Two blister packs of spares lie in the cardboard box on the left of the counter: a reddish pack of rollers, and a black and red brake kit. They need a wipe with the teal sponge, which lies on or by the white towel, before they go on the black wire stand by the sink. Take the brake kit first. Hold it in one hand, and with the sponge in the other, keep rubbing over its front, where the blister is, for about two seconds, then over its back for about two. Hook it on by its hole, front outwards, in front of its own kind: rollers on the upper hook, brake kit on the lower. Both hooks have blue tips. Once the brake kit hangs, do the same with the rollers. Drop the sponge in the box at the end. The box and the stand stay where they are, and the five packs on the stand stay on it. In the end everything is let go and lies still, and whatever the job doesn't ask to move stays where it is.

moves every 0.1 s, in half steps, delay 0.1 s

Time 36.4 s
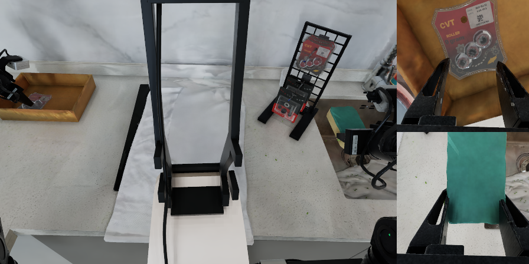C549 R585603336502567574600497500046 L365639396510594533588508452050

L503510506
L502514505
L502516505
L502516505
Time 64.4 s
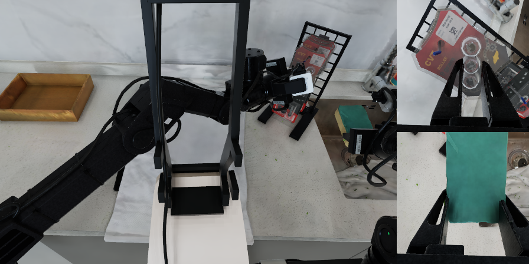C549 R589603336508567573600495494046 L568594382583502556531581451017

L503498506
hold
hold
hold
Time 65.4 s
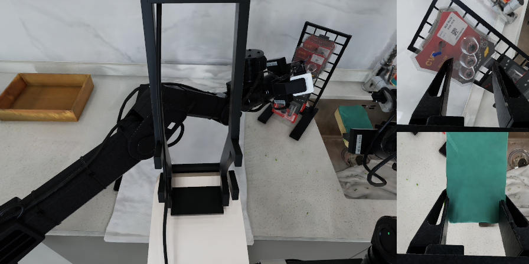C549 R589603336508567573600495494046 L568594383583501556532581452041

hold
hold
L486496488
L473494474
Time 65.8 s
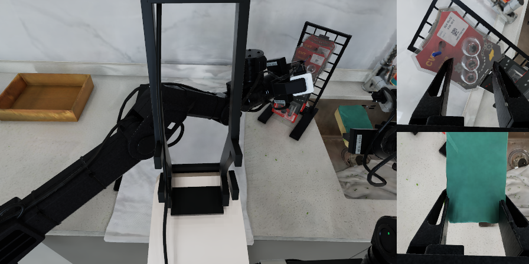C549 R589603336508567573600495494046 L567594382582500557533582452041

L452486454
L438484442
L422490438484506505506
L409496445471510507506
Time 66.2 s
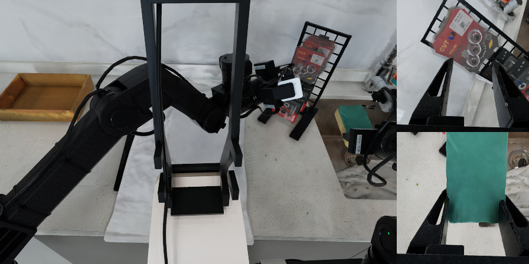C549 R589603336508567573600495494046 L556592372583503556531580449044

L391496458455514512514
L375498472444516516511
L366498479440514518516
L367500477440514520511
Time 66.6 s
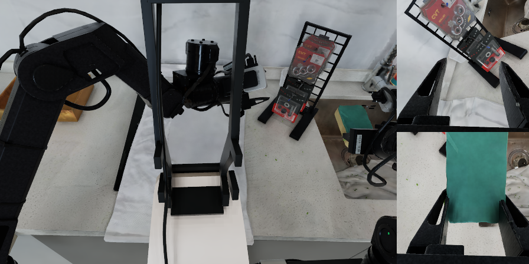C549 R589603336508567573600495494046 L534592365587528540517558420061

R486498504498490499490 L371502474440516520516
R474496511496478498490 L372500477438516519511
R448494522495458497490 L373504480441514516516
R431492531491446495490 L375502483444512516512
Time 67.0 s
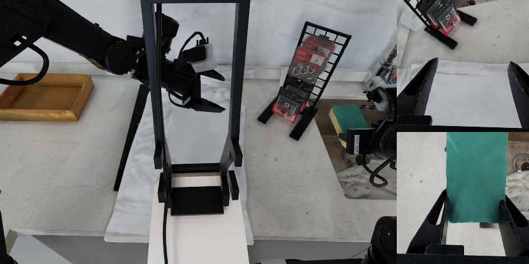C549 R584602338499569573599492509046 L510594358586551509500518402081

R415490536488436496490 L398522491462506512507
R407490539488432496490 L422536502480500508500
R401490540490432497490 L451538499491500504500
R398494538489432499490 L468534496
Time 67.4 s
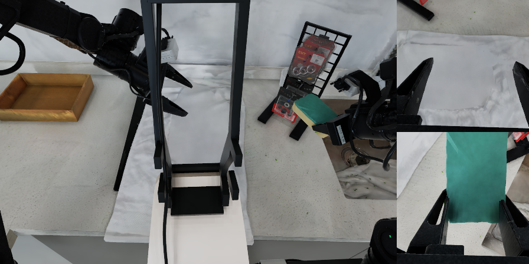C549 R567600345470573561584490553046 L494599357583556497496501400088

R392496537489432499490 L485518499
R389500538488432498490 L494508499
R379506535488430501490
R374514532487432502490
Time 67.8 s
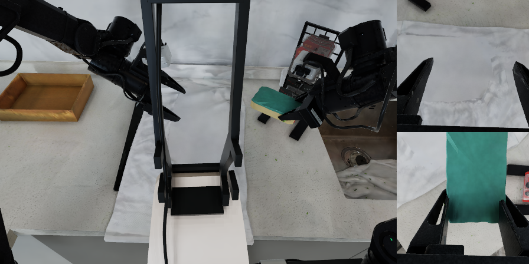C549 R545597351446576537549492587046 L492601356583556496496500400088

R372524523486436501490
R371530517486440501490
R383528510488456501490
R399526507491474500490
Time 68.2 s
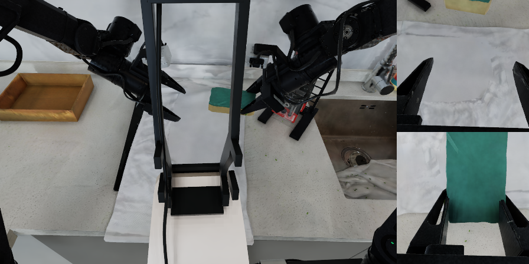C549 R522599355435576509512499599046 L492601356583556496496500400088

R410520502494486499490
R415512502497494501490
R432506500
R449504498
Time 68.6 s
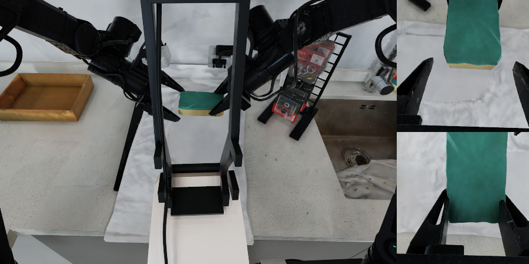C549 R507601355435576503506501600046 L492601356583556496496500400088

R473504499
R488502501
R496500503
hold
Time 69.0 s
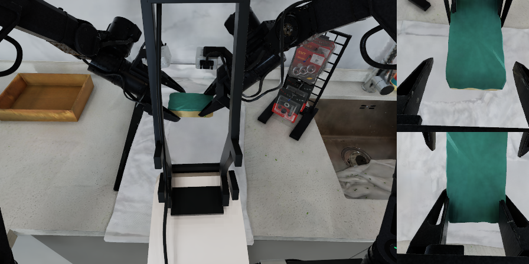C549 R504601355435576502505501600046 L492601356583556496496500400088

hold
hold
hold
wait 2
L500500500500500500460
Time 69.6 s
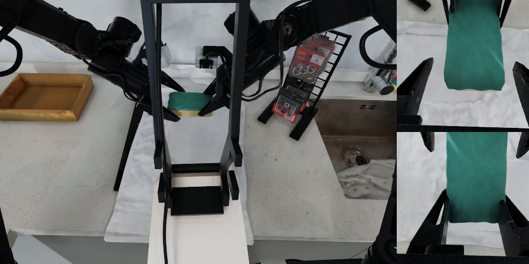C549 R504601355435576503505501600046 L492601356583556496496500400088

L500500500500500500460
L500500500500500500460
L500500500500500500460
L500500500500500500460
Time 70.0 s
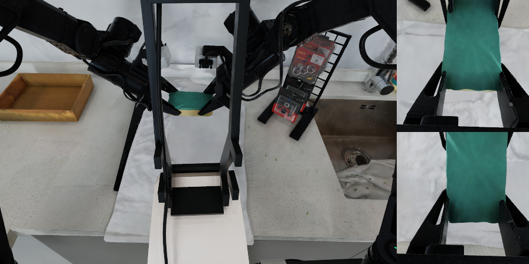C549 R504601356435576503506500600046 L492601356583556496496500400048

L500500500500500500460
L500500500500500500460
R500500500500498500529
R500502500498498499529
